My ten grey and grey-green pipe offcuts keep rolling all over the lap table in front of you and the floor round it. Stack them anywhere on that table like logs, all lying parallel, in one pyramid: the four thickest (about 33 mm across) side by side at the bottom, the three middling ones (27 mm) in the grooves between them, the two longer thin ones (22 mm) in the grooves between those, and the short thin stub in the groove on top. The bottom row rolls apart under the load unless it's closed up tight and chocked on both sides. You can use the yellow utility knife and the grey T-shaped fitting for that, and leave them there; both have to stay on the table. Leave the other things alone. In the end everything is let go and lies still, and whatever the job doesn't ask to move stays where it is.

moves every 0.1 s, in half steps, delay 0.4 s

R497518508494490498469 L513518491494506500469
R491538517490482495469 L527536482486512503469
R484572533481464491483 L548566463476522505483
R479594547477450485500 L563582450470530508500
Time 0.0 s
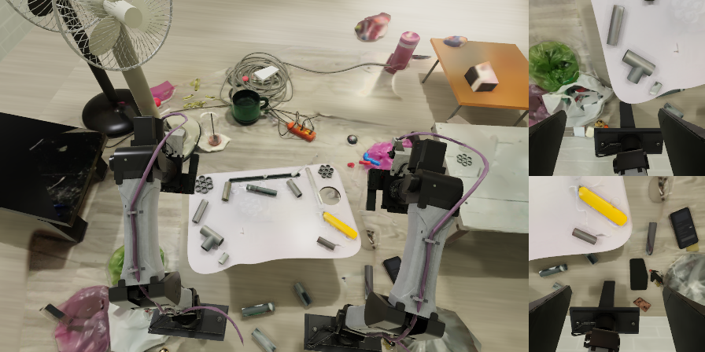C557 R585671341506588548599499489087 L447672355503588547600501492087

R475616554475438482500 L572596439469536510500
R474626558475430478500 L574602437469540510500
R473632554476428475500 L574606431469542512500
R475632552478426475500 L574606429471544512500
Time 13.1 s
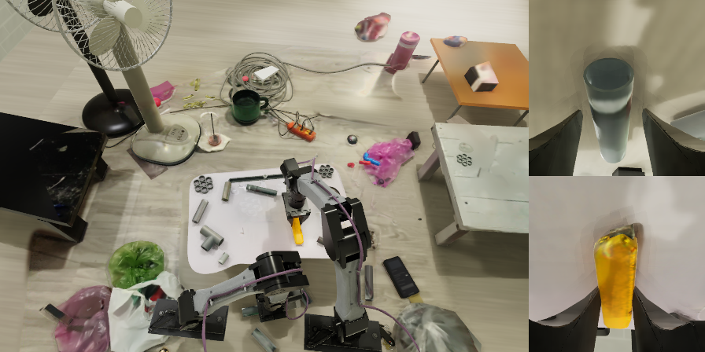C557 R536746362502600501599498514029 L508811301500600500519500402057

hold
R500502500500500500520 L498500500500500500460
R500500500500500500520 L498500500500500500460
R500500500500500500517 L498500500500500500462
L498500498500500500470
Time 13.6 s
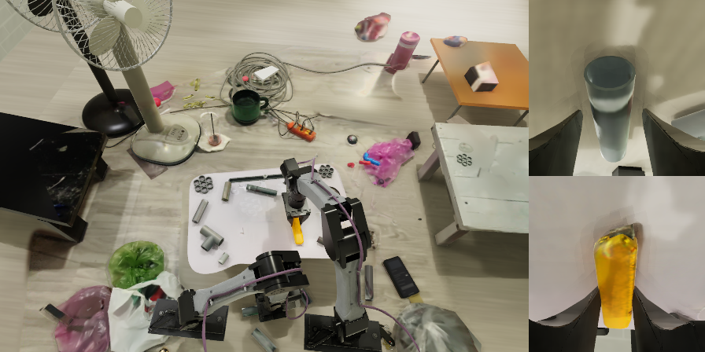C557 R536746362502600501599498514029 L508811301500600500519500402057

L498500498500500500469
L496500498500500500469
hold
R500486500504500500500
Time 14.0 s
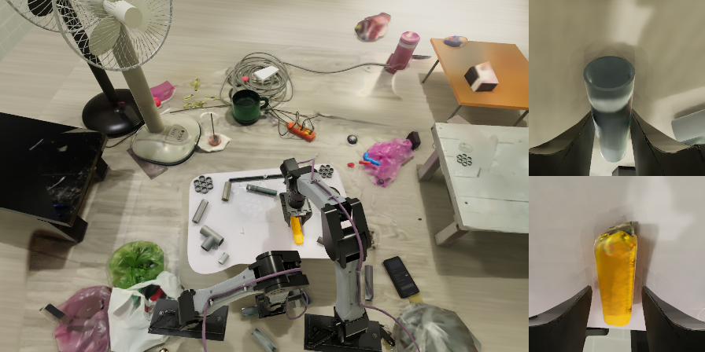C557 R536746362502600501599498514047 L508811301500600500519500402032

R500472500508500501500
R500446502514502505500 L502484500
R500418502520502507500 L502470500502500496490
R512406499522502507510 L508438501503500490490
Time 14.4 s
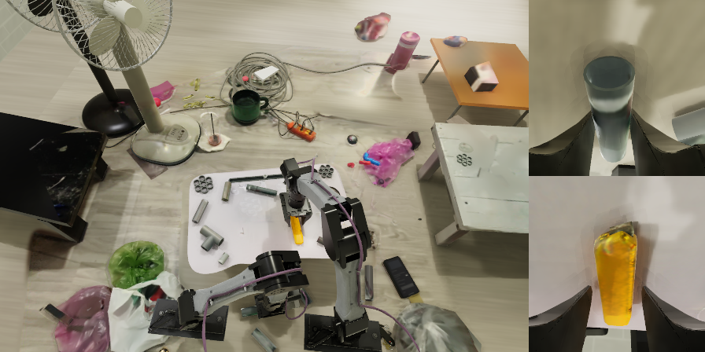C557 R536746362502600501599498514047 L507811301499600500519500402032

R526412492520502507510 L520410507505500482490
R559440478510504501506 L549380515505494480490
R584464467502506496500 L565366522503486480490
R626484460498510492500 L580354527501478480490
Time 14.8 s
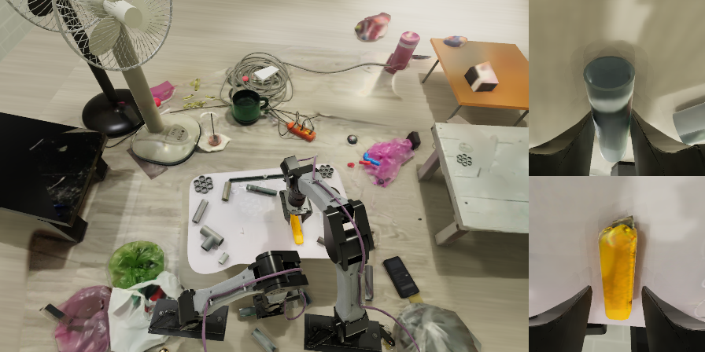C557 R536741363500600507599499514049 L504810300497600500519500402032

R649492455495512488500 L588348531499472482490
R663494452497514486500 L598346534499468478490
R663494454499514484500 L611342539500468470490
R663494452501516482500 L603338546500462466490
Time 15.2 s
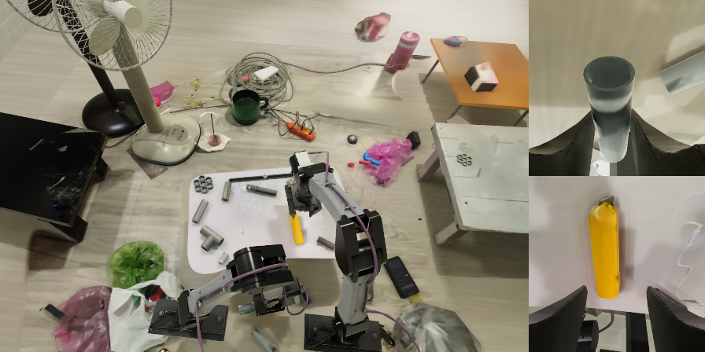C557 R542732363499599514599499513056 L506791301500600500522500403032

R661496450501518482500 L593338550498456466490
R659502444501518482500 L582346569498444470490
R657510440501518482500 L575354581498436474490
R646524433497516484500 L560378598501428478490
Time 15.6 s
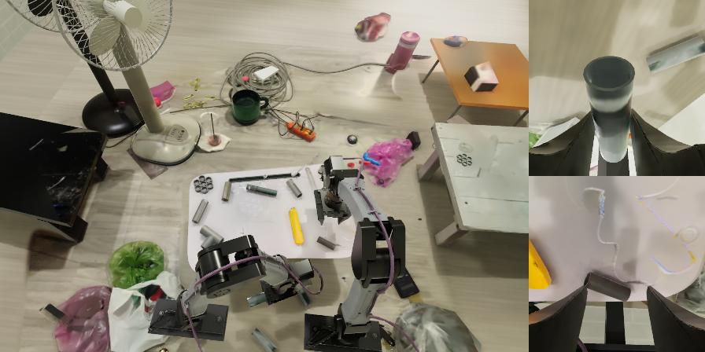C557 R571733357508599511600492502056 L516765307504600500539498408032

R636538427495516486500 L549394609501424482490
R610556427494512492500 L534420630501414488490
R588572428490510499500 L525442647500406494490
R560604430486508507500 L515464649496402498490
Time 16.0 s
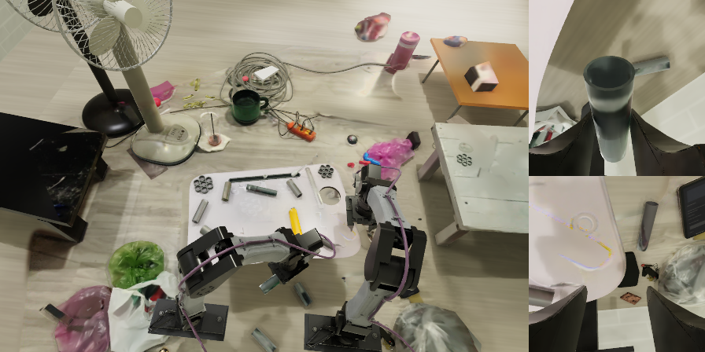C557 R594736352516598511598485490056 L523746318510599501562495422032

R540632427485508515500 L509466648498400498490
R515652425485506521500 L512474624500414496490
R501656426490504525500 L512482603500428496490
R488654431496498524500 L514500565498450498490
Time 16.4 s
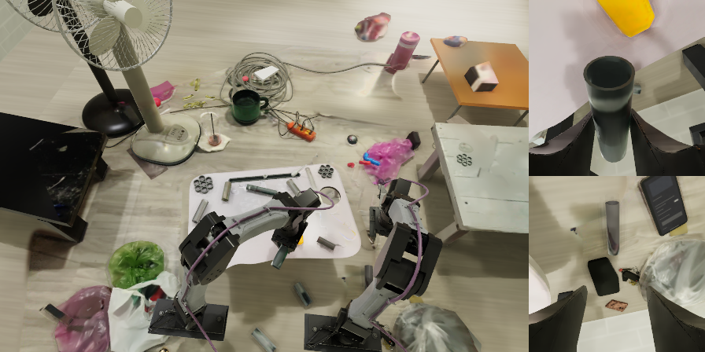C557 R613744346523597511596479481056 L526735339511599505590492457032

R480650433498496526500 L513516543496466500490
R474632437498492524500 L511508523498480500490
R473616446497492522500 L511496515502490498490
R473588458497494520500 L511484513506494496490
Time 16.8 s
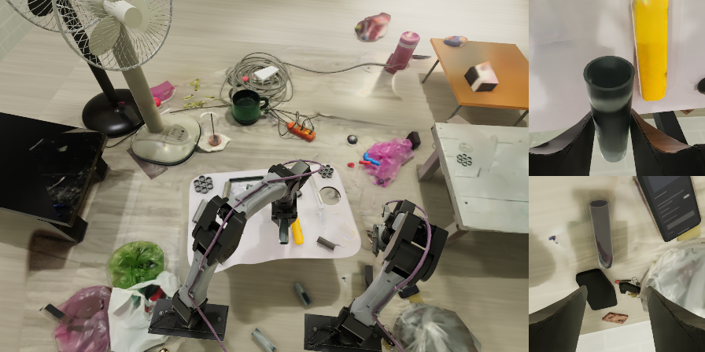C557 R620768338520598506596482478056 L525734358507600506600493500032

R474568466495496518500 L511480513506496496490
R478538475497498514500 L509480511506496498490
R489516489503500510500 L509480513506498496490
R498502498504502506500 L507484512506498498490
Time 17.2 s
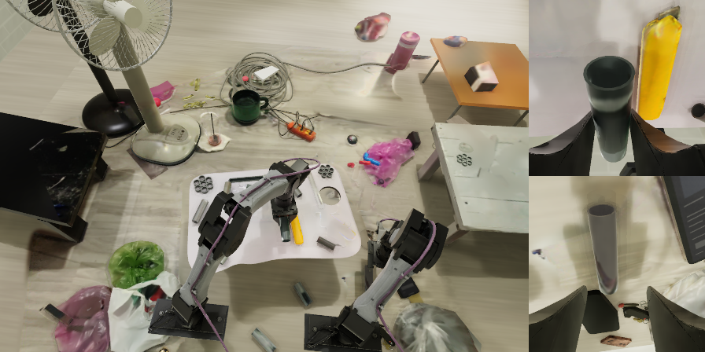C557 R620790332513599506598488481056 L525738360504600503599496510032

R498500498504502506500 L502490506
R496500496504504506500 L502492504
R496500496504504506500 L502494502
R496500496502502506500 L502494502
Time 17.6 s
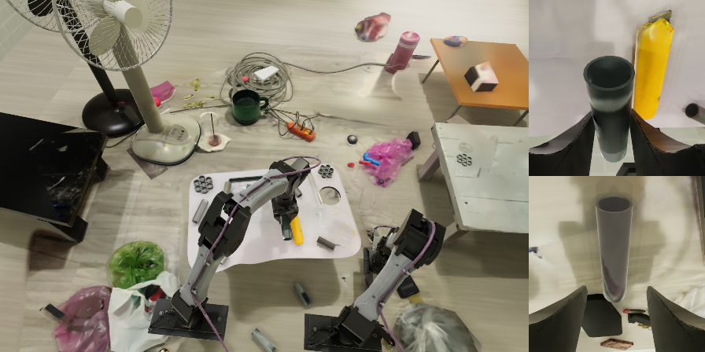C557 R618796328508600503598492484056 L526737361505600504599494511032

R496500496
R496500496
R496500496
R498498496
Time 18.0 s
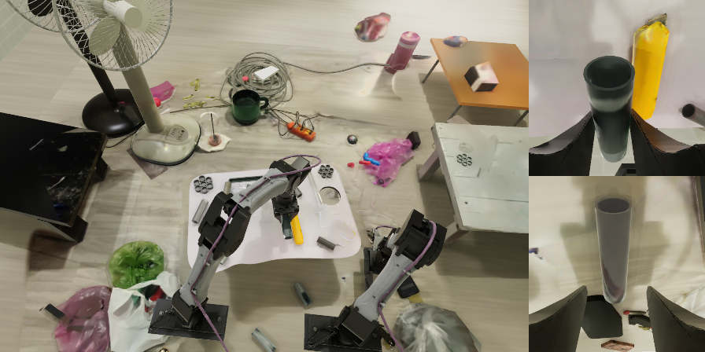C557 R618796328507600504598494483056 L526736362505600506599494511032

R498498496
R498498496
R497518490496502502500 L498518500498500502490
R497536486494502504500 L496536502494498506490
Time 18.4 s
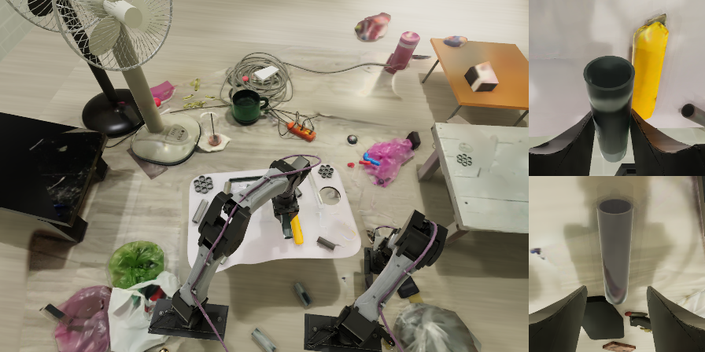C557 R618796329506600505598495483056 L526736362505600506599494511032

R497536486494502504500 L496536500494498506490
R500524494 L496534500494498506490
R506508508 L496526498494500504490
R509504511 L496520498
R509504511 L496520498
R509504511 L496520498
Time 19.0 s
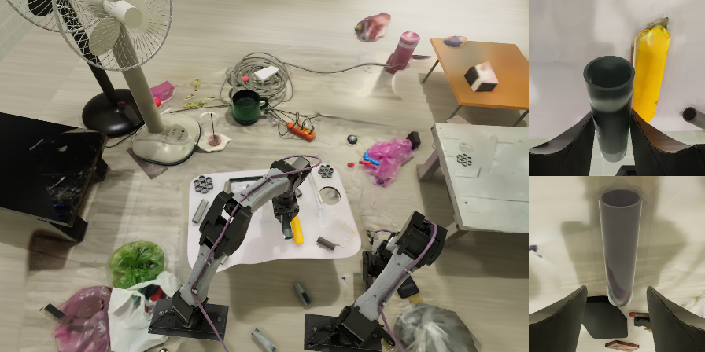C557 R616800325503600502598497482056 L526737362504600505599495512032

R506504508 L496518498
R502518500498500500500 L498520500
R500530496496500502500 L498522500496500502490
R498528494 L498520500
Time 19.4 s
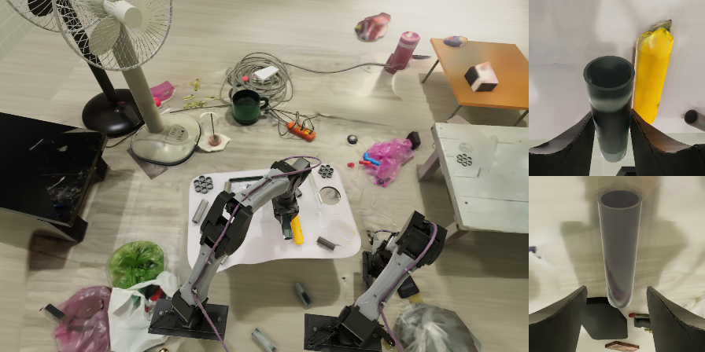C557 R616800326503600502598497482056 L526739362503600504599496512032

R498524496 L498520502
R502520500498500502500 L500514502498500502490
R504518502 L500514502
R502518500 L500514502
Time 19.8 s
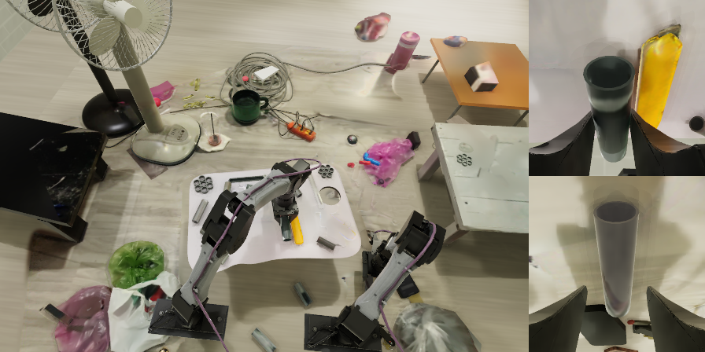C557 R617804326503600502598497482056 L525742362502600502599498512032

R498512496 L500510502
R498514496 L500508502
R500514498498500502500 L500510502498500500490
R500514498 L500512502
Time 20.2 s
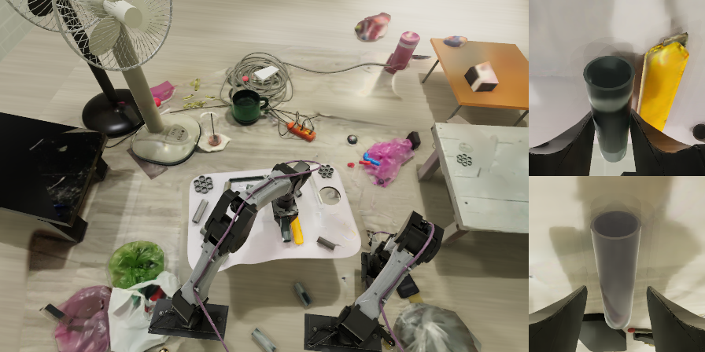C557 R617807327502600501598498482056 L525744362500600501599500512032

R500508498 L500510502
R498504496 L500504502
hold
R498502496
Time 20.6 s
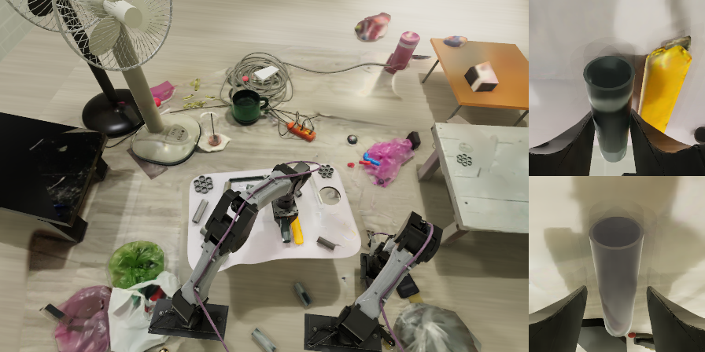C557 R617810326502600500598498482056 L525745362500600500599500512032

R498500496
R498500496
R498500496
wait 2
R498500498498500500460 L502498500500500500514
R498500498498500500460 L502498500500500500513
R500500500500500500461 L502498500500500500511
R500500500500500500469
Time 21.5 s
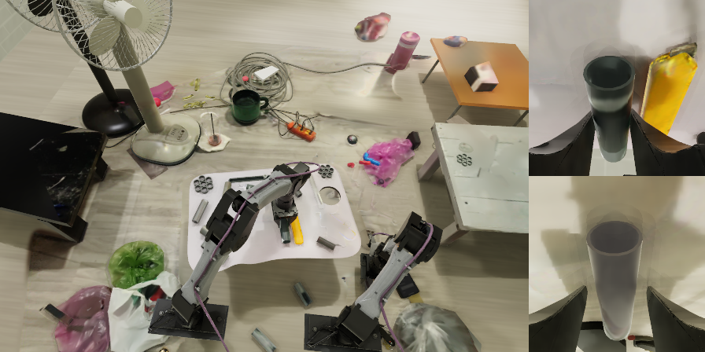C557 R617810326502600500598498482056 L525746362499600500599501512032

R500500500500500500469
R500500500500500500469
R500484500 L500486498502500498500
R500470500502500498490 L500470498506500496500
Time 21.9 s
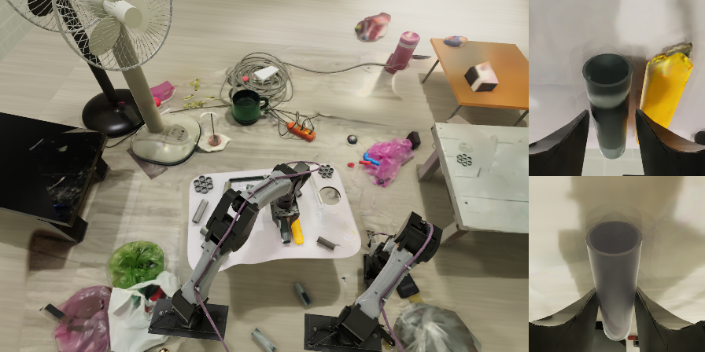C557 R617810326502600500598499482033 L525746362500600500599500512044

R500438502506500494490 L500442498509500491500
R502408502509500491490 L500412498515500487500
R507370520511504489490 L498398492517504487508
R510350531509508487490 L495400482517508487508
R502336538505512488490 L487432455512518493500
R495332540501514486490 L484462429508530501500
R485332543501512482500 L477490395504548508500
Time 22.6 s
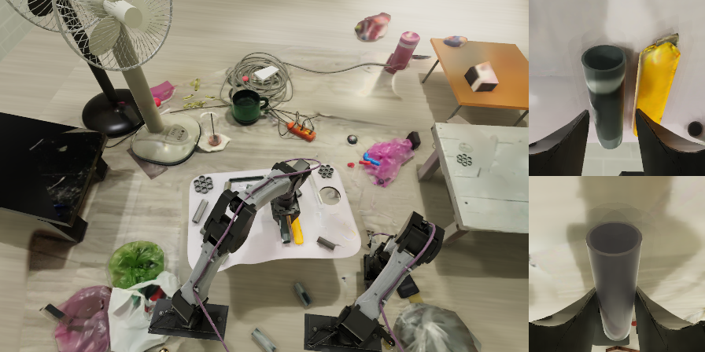C557 R616803325502600500598499482033 L526740363504600504599496512045

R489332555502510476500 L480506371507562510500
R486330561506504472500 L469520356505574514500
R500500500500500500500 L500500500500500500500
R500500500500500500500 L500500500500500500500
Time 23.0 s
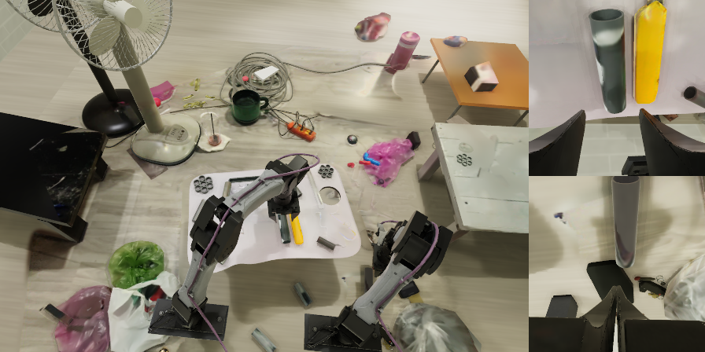C557 R614778327501600498597498478000 L524731358508599509600492504051

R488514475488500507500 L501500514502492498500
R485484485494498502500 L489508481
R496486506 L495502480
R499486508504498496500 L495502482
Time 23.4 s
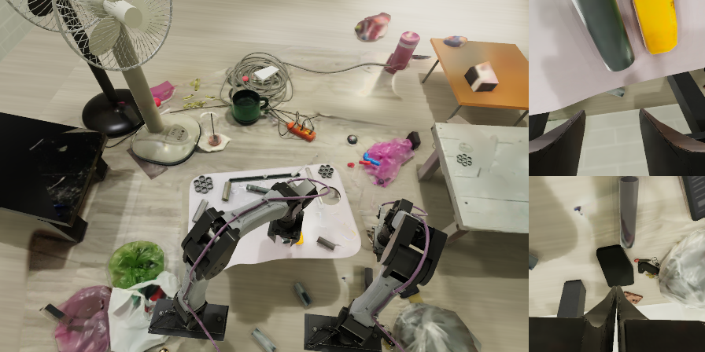C557 R612762334507600499597493477000 L524732344507600507598494481051

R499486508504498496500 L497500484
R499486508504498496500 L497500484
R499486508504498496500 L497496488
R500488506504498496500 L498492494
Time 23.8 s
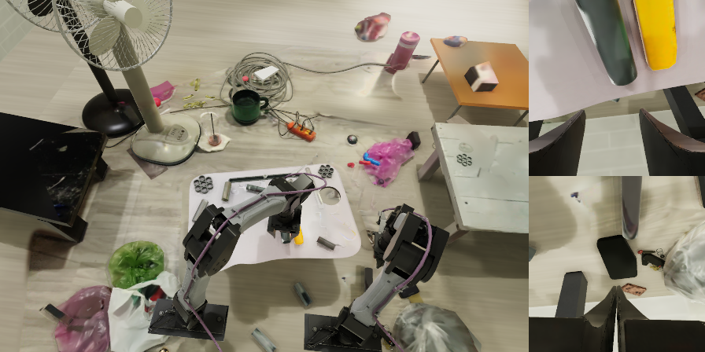C557 R611764330503600493597495477000 L524733346507600507599494484051

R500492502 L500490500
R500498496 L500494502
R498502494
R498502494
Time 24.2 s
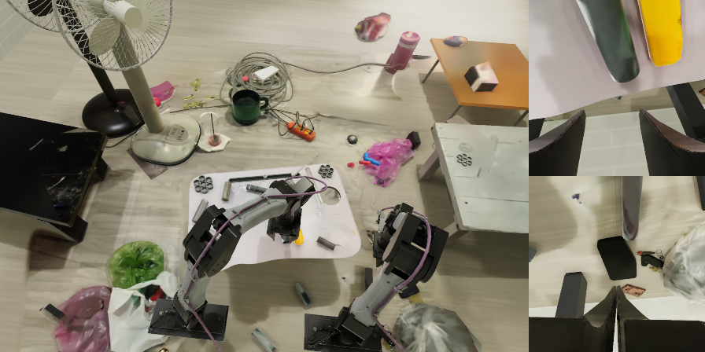C557 R610763331504600495597495478000 L523734343506600506598495483051

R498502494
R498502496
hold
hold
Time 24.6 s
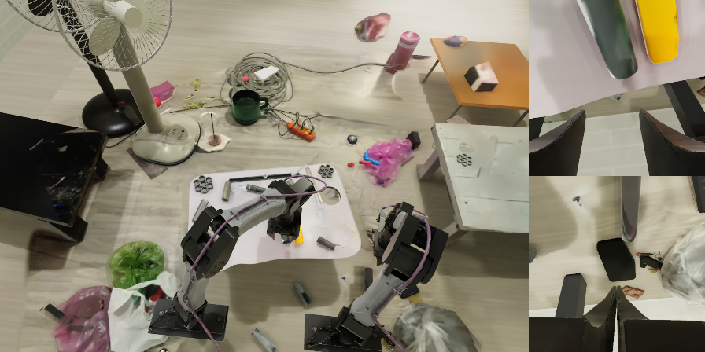C557 R611762332505600496597494478000 L523733343507600507598494483051

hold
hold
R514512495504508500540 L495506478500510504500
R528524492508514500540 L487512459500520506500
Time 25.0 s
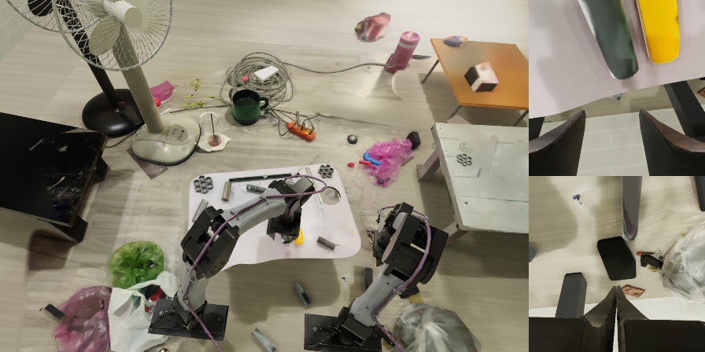C557 R610762331505600495597494478000 L523733344507600507598494483051

R531548490508510500540 L479520423503542510500
R531570482506504500518 L472526402505560514500
R518606473504496502511 L461538386505580518500
R506634462500490506500 L453550383505592520500
R497634458500488506500 L442570397503592520500
R494622460502486506500 L435582414503586520500
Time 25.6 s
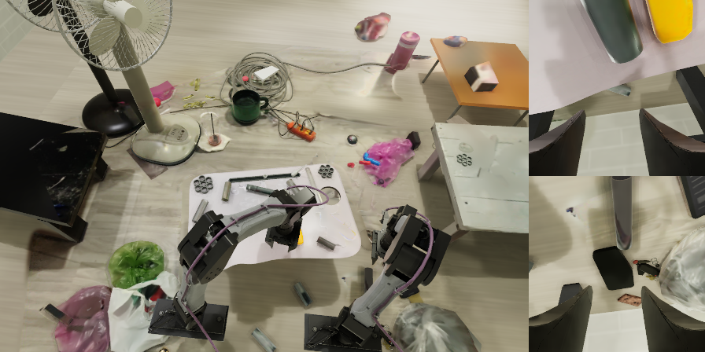C557 R615765332509600501596492474050 L521736334504600507596498471051

R492596470499490508500 L424596433501572520500
R491578477495494512500 L416604441497564522500
R493552484495496510500 L411606447495556522500
R502532496499498508500 L407612450492552525500
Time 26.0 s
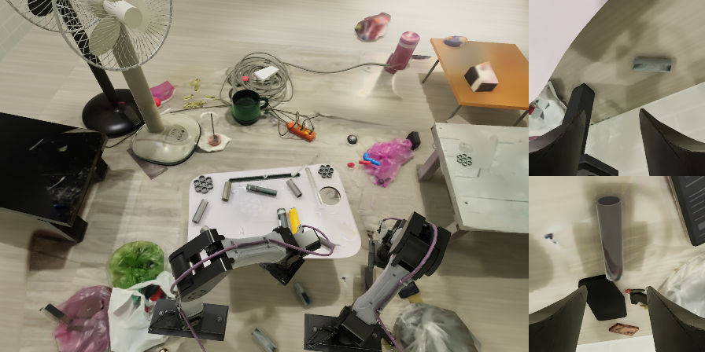C557 R618783330513599508597489477056 L515746314499600508573506432051

R510518505 L398616444488556529500
R510516507 L394616438486562531500
R508518503 L410602437484574525500
R506518502 L422590441483580521500
